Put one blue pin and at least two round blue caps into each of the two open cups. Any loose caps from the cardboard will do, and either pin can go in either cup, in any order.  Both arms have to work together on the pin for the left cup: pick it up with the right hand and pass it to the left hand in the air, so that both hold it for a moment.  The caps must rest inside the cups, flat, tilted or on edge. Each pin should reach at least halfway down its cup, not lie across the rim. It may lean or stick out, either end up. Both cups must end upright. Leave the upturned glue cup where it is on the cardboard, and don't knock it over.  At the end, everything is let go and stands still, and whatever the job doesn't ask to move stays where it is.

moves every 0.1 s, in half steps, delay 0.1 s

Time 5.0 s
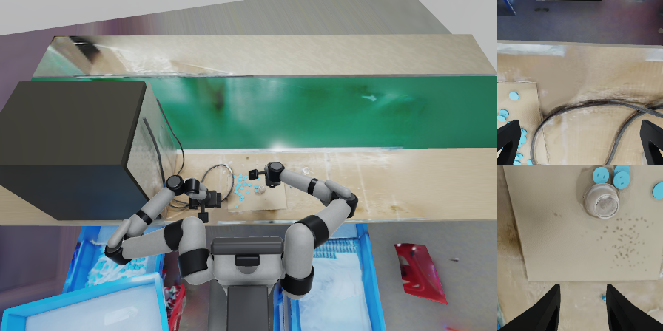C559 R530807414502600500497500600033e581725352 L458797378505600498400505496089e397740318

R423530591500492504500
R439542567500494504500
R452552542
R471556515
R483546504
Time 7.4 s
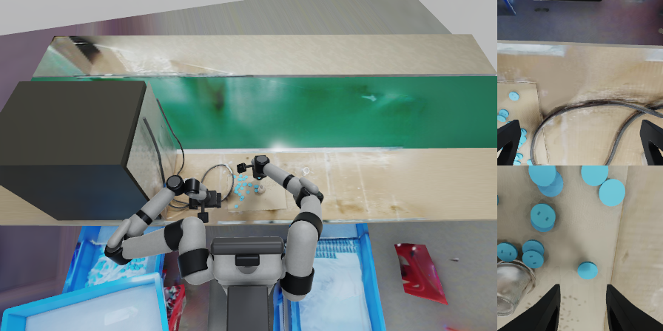C559 R517825432500600500494500600033e559739362 L458797378505600498400505496089e397740318

R499510502
R499510502
R501510503
R499510502
R499510502
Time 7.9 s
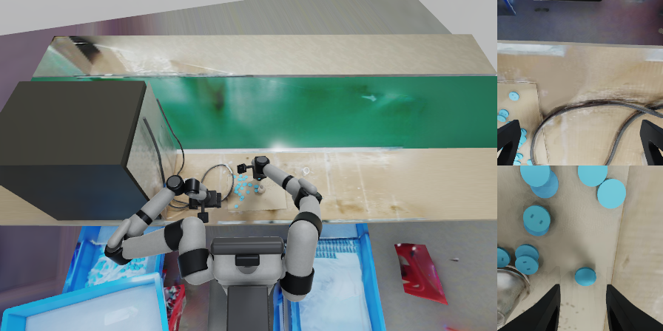C559 R517827432500600500494500600033e558740362 L458797378505600498400505496089e397740318

R499510502
R499510502
R499512502
R497512501
R498510499
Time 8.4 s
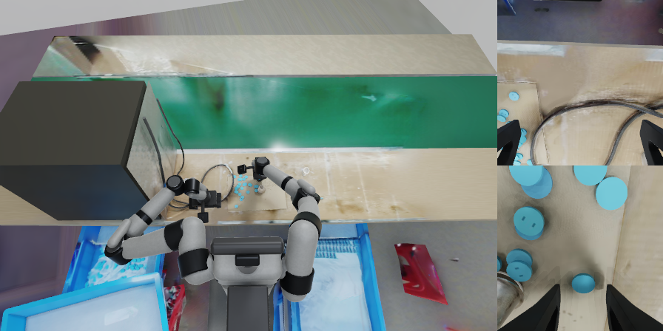C559 R518830433500600500494500600033e556741362 L458797378505600498400505496089e397740318

R498510499
R500510500
R500508500
R498508499
R500500500
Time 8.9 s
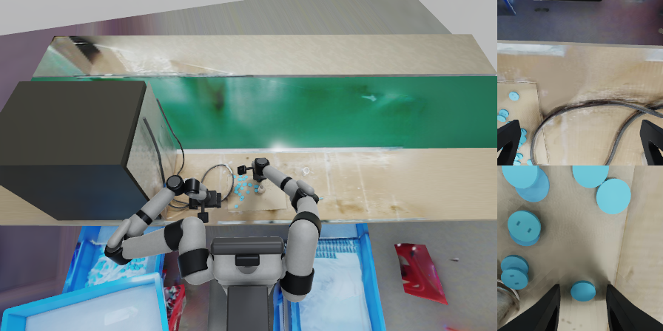C559 R517832433500600500494500600034e555742362 L458797378505600498400505496089e397740318

hold
hold
hold
R500502500500500500475
R500502500500500500475
R502502501500500500488
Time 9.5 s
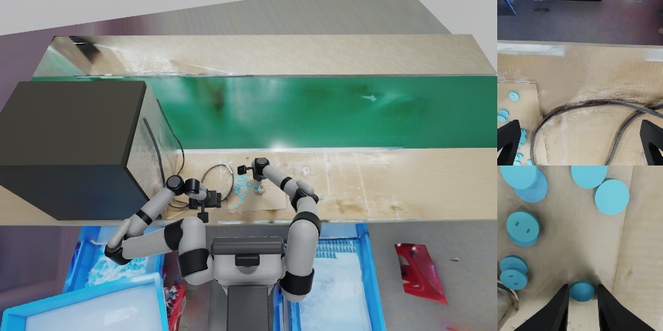C559 R517832433500600500494500600018e555742362 L458797378505600498400505496089e397740318

R500500500500500500494
R500500500500500500494
R500500500500500500494
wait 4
R500492500 L508504507500500500460
R500482500 L515506512500500500460
R504456500 L532514527500484500460e516516525
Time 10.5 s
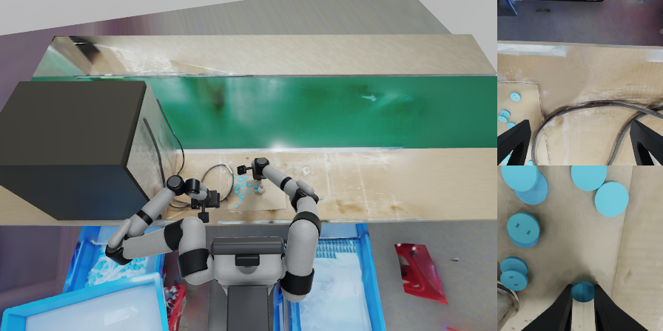C559 R516831433499600501493499600016e556742362 L460797378506600497400506496064e398741319

R519436501 L543516544503468503480e523522530
R554440503502502494490 L559518559505450504495
R580454504504502495490 L568520564503438503500
R604478503502504494490 L575526556500434500500e556562538
R610496503 L576528554499434502500e560548544
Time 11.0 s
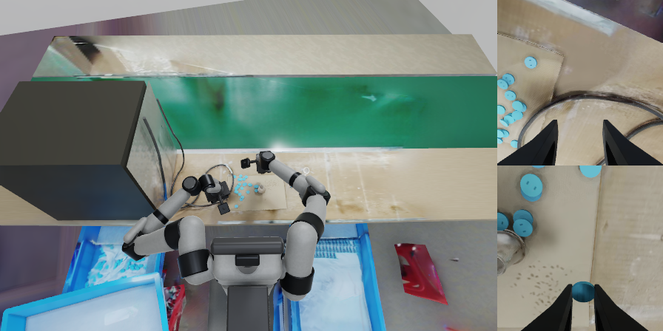C559 R524817435499600504493496600016e565735361 L472803390504600500410503456033e407753326

R603500505501502496490 L570520563502434505500
R595496508 L575512569503434503500
R594492512504502500490 L578518559500436500500
R596494511 L575518562501436503500
R602498507503502499490 L573520562501436503500e595496572
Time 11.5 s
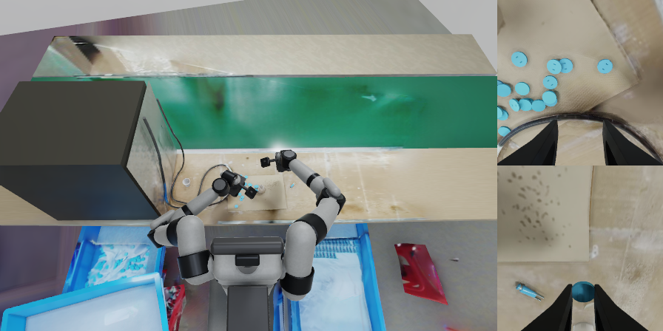C559 R548817438502600506492494599016e576731356 L489812404501600500453500412033e424761338

R604498507504502500490 L575524556499438502500e604498565
R597496509 L555532542502460501500
R593496507503504499490 L538538523503480499500
R574496507 L519540507503492499500
R561498504 L508542497e509490510
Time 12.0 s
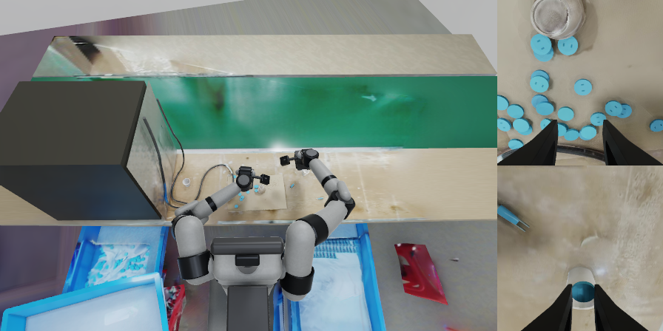C559 R571816440501600509493491599016e582730353 L501821414500600500489500401033e442762349

R540498502 L504522500e500476517
R527498502 L500504504
R515498501 L494496511
R508498501 L497500503
L497502503
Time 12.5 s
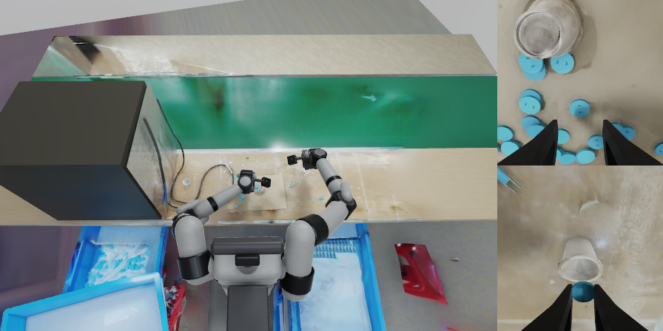C559 R578816441502600510493490599016e583729352 L503826413501600500489500401033e443761350

L497502503
hold
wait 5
R500504500 L500502500
R500508500 L499506497
R501518498 L500518496
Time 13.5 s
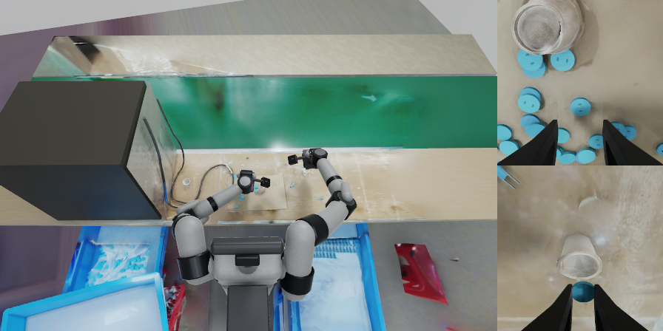C559 R580816441502599510493490599016e583730352 L502826413500600500490500401033e443761350

R498526499 L500528494e502490507
R493528502 L504530491e503488508
R490524503 L504522491
R490516503 L502510501
R492510503 L505508498
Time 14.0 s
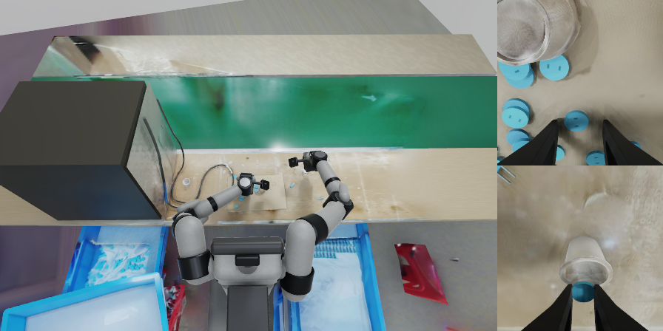C559 R581821440503600509494491599016e582732353 L501832413500600500490500400033e444760351

R492504503503500499514 L505506498500502500475
R492502503503500499511 L504504500500502500475
R496502500502500501509 L503504497500502500487
L501504496498500499493
R496504499 L503504497498500499493
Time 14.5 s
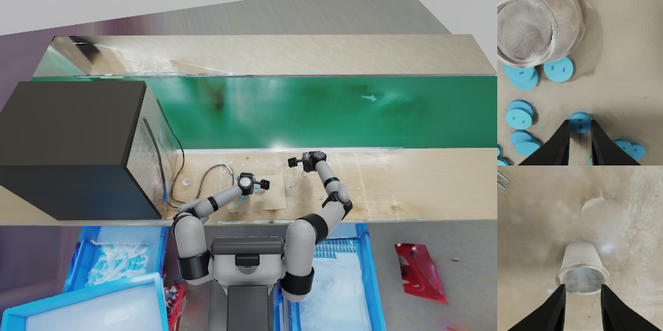C559 R580822441503599510494490599026e581733353 L502832413500600501490501400015e444760351

R494504500 L503504497498500499493
L502504494
L502504494
L501504496
L501504496
L501504496
L501504496
L501504496
L501504496
R499488497 L501492496
R499476497 L501480496
R471464493 L490448498500500504490
